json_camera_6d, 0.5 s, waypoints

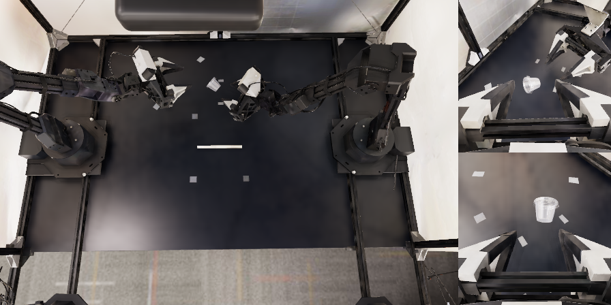R -1 -197 1024, -75 -29 60, 52 -82 26, 57. L -134 -225 929, 84 -29 47, 44 86 -26, 57. Camera 975, 0 -29 -96
{"right": {"position": [-0.001, -0.197, 1.024], "rotation": [-0.416, -0.502, -0.758, 0.517, -0.816, 0.257], "gripper": 0.057}, "left": {"position": [-0.134, -0.225, 0.929], "rotation": [0.328, -0.423, -0.845, 0.440, 0.860, -0.259], "gripper": 0.057}}

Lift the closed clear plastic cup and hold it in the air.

{"right": {"position": [0.094, -0.056, 0.903], "rotation": [-0.451, -0.257, -0.855, -0.004, -0.957, 0.289], "gripper": 0.058}, "left": {"position": [-0.125, -0.228, 0.938], "rotation": [0.326, -0.528, -0.784, 0.480, 0.807, -0.344], "gripper": 0.058}}
